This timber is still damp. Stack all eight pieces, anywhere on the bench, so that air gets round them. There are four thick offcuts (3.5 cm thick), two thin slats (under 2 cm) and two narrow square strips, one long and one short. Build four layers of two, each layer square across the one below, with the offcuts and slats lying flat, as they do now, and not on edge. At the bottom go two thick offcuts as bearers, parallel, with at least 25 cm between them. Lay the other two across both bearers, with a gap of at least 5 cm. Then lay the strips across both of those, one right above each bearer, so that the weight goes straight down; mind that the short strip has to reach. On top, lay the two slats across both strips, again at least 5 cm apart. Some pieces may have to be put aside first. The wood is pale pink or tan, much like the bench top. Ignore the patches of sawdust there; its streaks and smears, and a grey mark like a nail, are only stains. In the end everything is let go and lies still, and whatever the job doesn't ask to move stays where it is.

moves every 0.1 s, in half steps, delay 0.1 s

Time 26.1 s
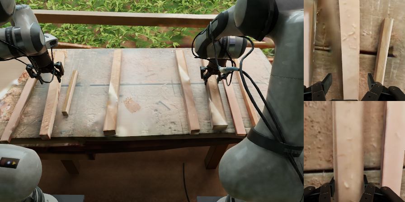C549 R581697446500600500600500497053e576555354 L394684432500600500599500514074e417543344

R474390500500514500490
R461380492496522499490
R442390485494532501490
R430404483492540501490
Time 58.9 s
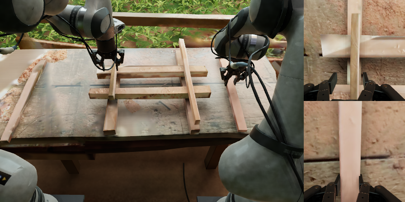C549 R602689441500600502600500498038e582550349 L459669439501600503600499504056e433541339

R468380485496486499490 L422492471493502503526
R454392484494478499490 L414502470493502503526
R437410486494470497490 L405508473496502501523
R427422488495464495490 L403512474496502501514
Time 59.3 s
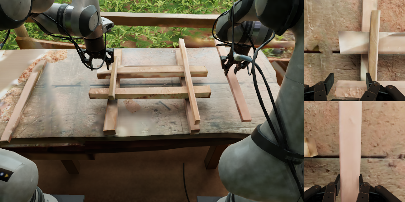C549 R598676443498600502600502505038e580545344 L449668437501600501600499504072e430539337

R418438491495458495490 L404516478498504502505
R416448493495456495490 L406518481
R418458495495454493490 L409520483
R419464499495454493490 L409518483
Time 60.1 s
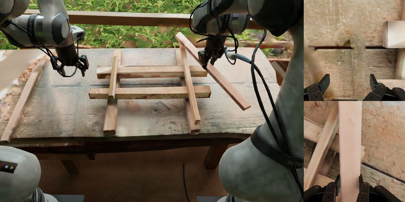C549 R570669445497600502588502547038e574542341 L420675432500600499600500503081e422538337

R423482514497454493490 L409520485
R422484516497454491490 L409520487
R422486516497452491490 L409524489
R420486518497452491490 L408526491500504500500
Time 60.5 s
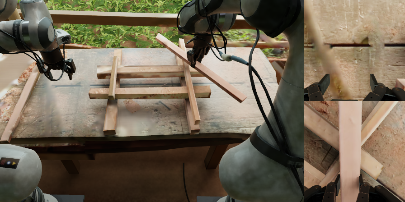C549 R556668447497600502575501566038e571543343 L406677429500600500600500503081e418538337

R420486518495452491490 L408530493
R422486518495454491490 L406532493
R422486520497454491490 L406534493
R422486522497454491490 L406536495
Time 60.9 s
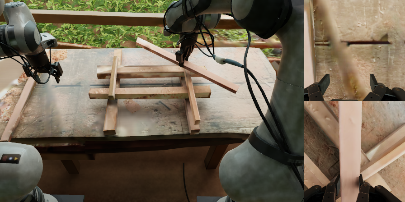C549 R540668450497600501555501584038e568547346 L391681426501600500600499503081e413539338

R422486522497452491490 L405536497
R422486522497452491490 L405534499
R421486524499452492490 L403534501
R423486524499454492490 L404534505
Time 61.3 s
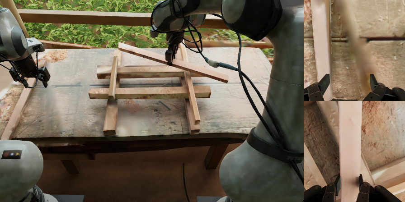C549 R527668452496600500533501594038e564550349 L377684423501600500600499503081e409541339

R448486518499468492490 L430528509
R455486517499470492490 L438526510500504502500
R461486516500472490490 L444524511
R461484516500472490490 L445524511
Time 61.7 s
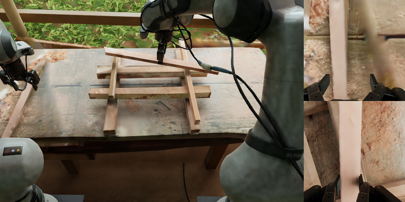C549 R518668454496600500519500598038e562553352 L368686422501600501600499502081e406542341

R469484513500478490490 L454522511
R474484512499482492490 L468518513
R480484511497484491490 L479514515
R484484510498484489490 L487512516
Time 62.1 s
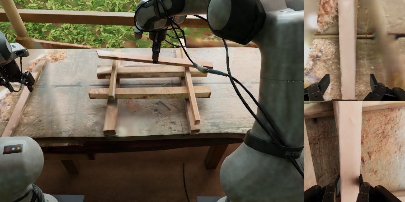C549 R511668456496600500507500600038e560556354 L363688421501600501600499502081e403544342

R487484508500486490490 L490510515
R485484508500488490490 L490510511
R485484506500488490490 L493508507
R487484506500488490490 L497506504
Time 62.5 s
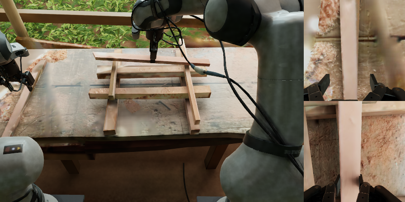C549 R509669456496600500502500600038e559558355 L362689423500600501600500501081e403545343

R489484506499490492490
R495484503499492492490 L505498497
R502484502500494490490 L503496494
R506484501500496490490 L503496494
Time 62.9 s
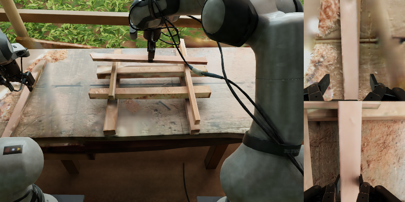C549 R506669457496600500498500600038e558559356 L362690424500600501600500501081e403546345

R506482501500498490490 L503496494
R506482501500498490490 L503496494
R506482501500498490490 L503496494
R504484501501498492490 L503496496
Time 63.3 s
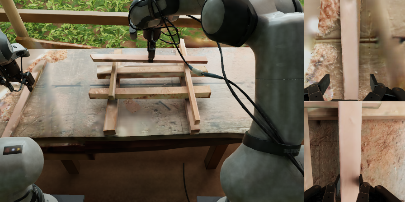C549 R507668457498600499497501600038e557559356 L362690424500600500600500501081e403546345

R502490500 L503494496
R504496501 L502494498
R506498499 L502494498
R506498499 L500494498
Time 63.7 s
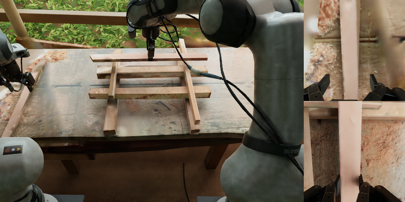C549 R506667457500600500495500600038e557559356 L362690423500600500600500501081e403546345

R504498499 L500496498
hold
hold
hold
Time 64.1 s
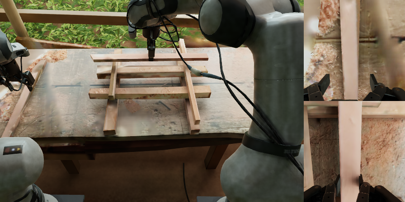C549 R507667458500600500496500600038e557559356 L362689423500600500600500501081e403546344

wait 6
R501502496
R501502496
R501512496 L499512504
R501520496 L497524506
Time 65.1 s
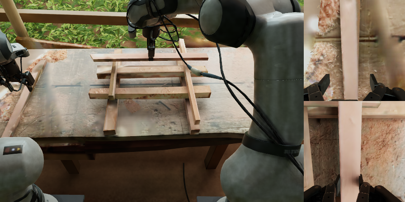C549 R507667457500600500496500600038e557559356 L362689423500600500600500501081e403546344

R500528498 L497536508
R500534502 L496548510
R499536508 L496552512
R494536513 L495552517
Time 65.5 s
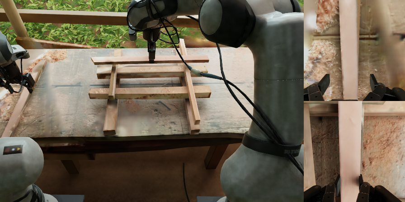C549 R508669455501600498496502600038e557559356 L362692421501600498600499502081e403547345

R491532517 L495544519
R491528517 L494538523
R491524519 L494530525
R491520519 L494526525
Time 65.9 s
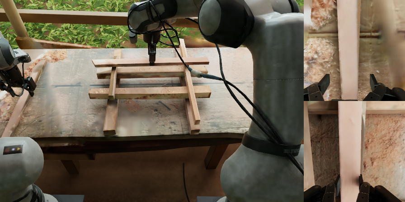C549 R508672455502600498496502600038e556560356 L362696421500600498600500502081e403548347

R491518519 L494522525
R489516516 L494522525
R489516516504500503535 L496520526504502501460
R492514515504500503535 L496520526504502501460
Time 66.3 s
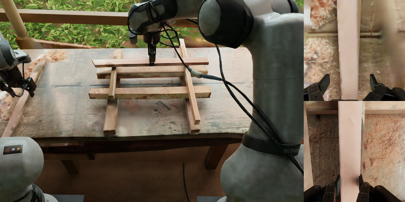C549 R508673456501600498496502600038e556561356 L362696421500600498600500502080e402549347

R494510511502500502535 L496520522504500501460
R497506508502500502528 L495516515502500500460
R497506506500500500519 L497508508500500500460
R500508502498500500510 L497500504500500500460
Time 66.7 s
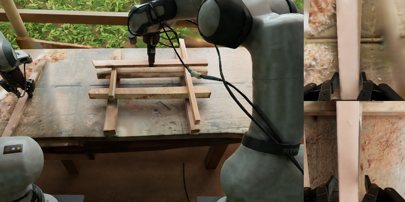C549 R507673457500600500496500600067e556561357 L362699424500600500600500502045e402551349

R500506502 L500496502500500500460
R500504500 L500496500500500500463
L500496500500500500463
L500496500500500500463
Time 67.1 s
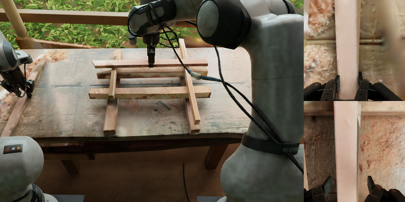C549 R507674458500600500497500600073e556562358 L361699424500600500600500501038e401551350

R501498496 L500496500
R503498494 L500496500
R503498494 L500496498
R503498494 L500496498
R505478497 L500480498
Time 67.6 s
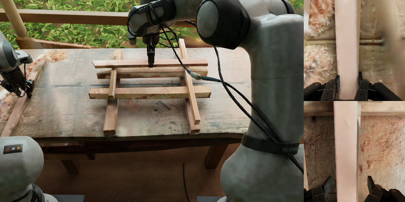C549 R507674457500600500497500600073e556562358 L361699424500600500600500501038e401551350

R505460497 L500464498
R517440493 L501432496
R533424485 L503402492
R546430477 L506382487
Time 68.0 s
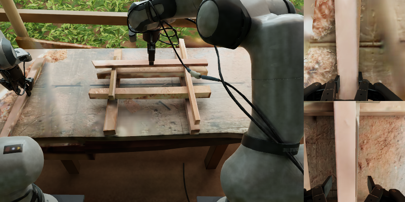C549 R508670458501600500497500600073e556561357 L361696426500600501600500501038e402550348

R558440469 L509374481496502499490
R561456461 L512378476496504501490
R568466452497498506516 L527388472493508503490
R573470447497498506516 L544398469493512503490
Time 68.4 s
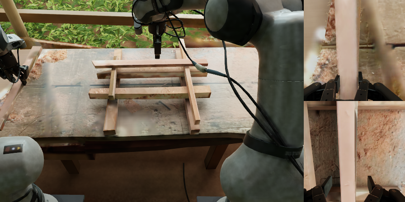C549 R515662458503600501497499600074e559556353 L362680428502600503600498500038e404543341

R554478452497498508513 L540426466493510503490
R557478450499498508500 L554440466493512503490
R561480451501498508500 L563446464493516505490
R571480449501498508500 L578454466493522505490
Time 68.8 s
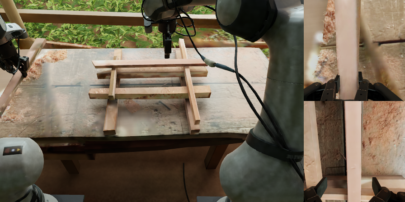C549 R525659454504600499498501600089e563550349 L368669428502600502600498494038e407538335

R579480450503498509500 L590458468495526503490
R581480448503498509500 L596466469495528503490
R581480448503498509500 L596472467495528503490
R581482448503498507500 L595480465495530503490
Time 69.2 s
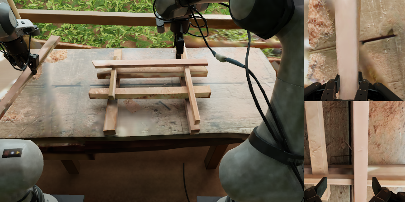C549 R538656450503600498498502600089e568545344 L381665428502600502598498481038e411535330

R581482450505498507500 L593484466495530503490
R579482450505498507500 L593486466497530506490
R579482450505498509500 L590486470497530506490
R579482450505498509500 L590484472499532506490
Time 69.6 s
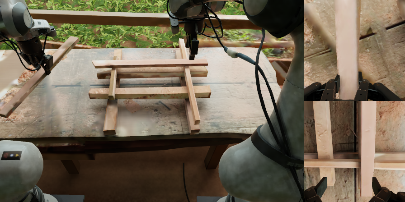C549 R551654446503600497498503600089e571540339 L396664427502600501594498467038e414533328

R581482452505498507500 L587484474499532506490
R581484452505498507500 L585486475499532506490
R579484452507498507500 L585486475499530506490
R576484454507498507500 L585488477499530504490
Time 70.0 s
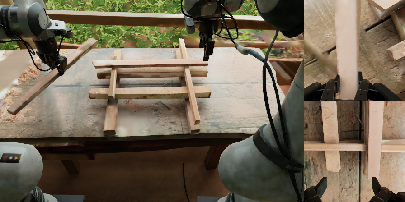C549 R566651441503600497497503600089e574536333 L413663426502600500587498451038e418532326

R576484454507498507500 L585488477501530504490
R576484454507498507500 L584488479501532506490
R576486456507498507500 L582488479501532506490
R576486456507498505500 L582488481501532506490
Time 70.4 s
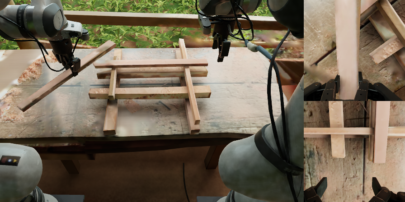C549 R579648436502600497497503600089e577534328 L428663425503600500579498438038e421532325

R576486456507498505500 L582488481501530506490
R574486457507500505500 L582488483501530506490
R574486457507500507500 L581486487501530506490
R576486458507498507500 L581486489501530506490
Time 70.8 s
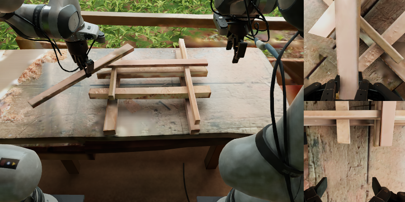C549 R592646432503600497497503600089e578532324 L443663424503600499569498427038e424532325

R576486458505498507500 L580486493501532506490
R571488459505498505500 L580488495501532506490
R568488458505498505500 L582492497499530506490
R540492466505498507500 L582496497499530506490
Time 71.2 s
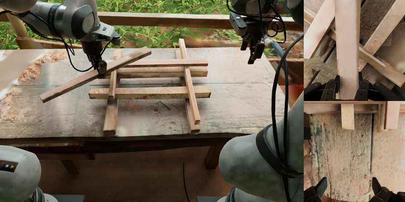C549 R604644428503600498497502600089e580531321 L455661423503600501558499419038e426532325

R515496472505498507500 L583498499499530506490
R495498479505498507500 L583500499497532508490
R487500482503498507500 L583500499497532508490
R486502484503500505500 L585500502497530508490
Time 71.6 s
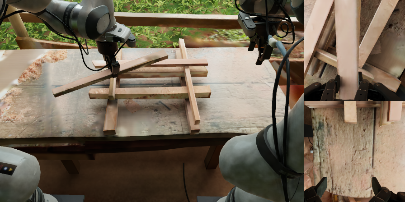C549 R610643426502600498497502600089e581531319 L469660422503600501545499411038e429533326

R486502484503500505500 L585500504499530508490
R490500486 L585502504499530508490
R495498493 L585502504499530508490
L585504504499530508490
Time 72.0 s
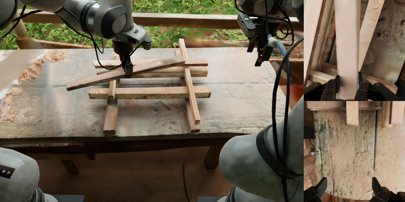C549 R608643424500600498497502600089e580530318 L486660422503600501529500404038e433535330

L582506505499530506490
R501502504 L556506505499522506490
R501504504 L548508506499520508490
R501504504 L539510506499518508490
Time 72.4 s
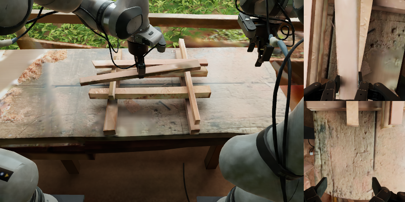C549 R608643424500600500497500600089e580529317 L497660421504600501518500402038e436538333

R501502504 L539510506499518508490
R501502504 L534510505499514508490
R501502504 L526514504499512508490
R501502504 L517516505499510508490
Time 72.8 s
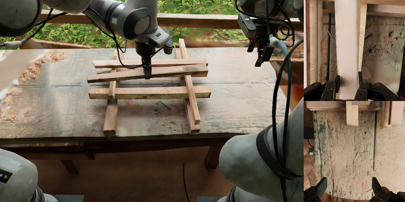C549 R608643424500600500497500600089e580529317 L504662422503600500510500400038e439540336

R501502504 L512518504501508508490
R501502504 L510518504501508508490
R501502504 L510516502501508508490
R501502504 L512514502501506506490
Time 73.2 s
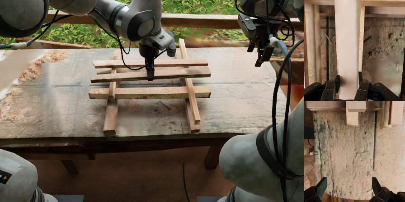C549 R608643424500600500497500600089e580529317 L506664422503600499506499400038e440542338

L512514504501506506490
L507512505501506506490
L503508505501504506490
L499506504501504506490
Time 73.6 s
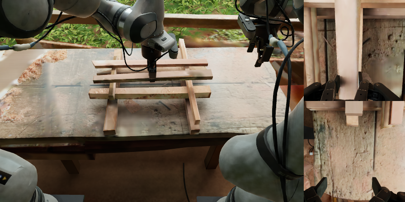C549 R608643424500600500497500600089e580530317 L508666422503600499505499400038e441543339

L497502504503502507490
L497502504503502507490
L497502504503502507490
hold
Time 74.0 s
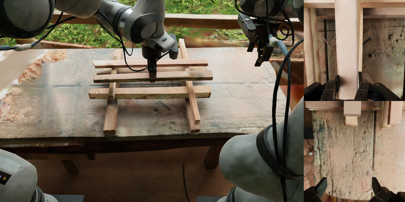C549 R608643425500600500497500600089e580530317 L508666422502600500503500400038e441543339

hold
L496500499
L496500501
L496500501
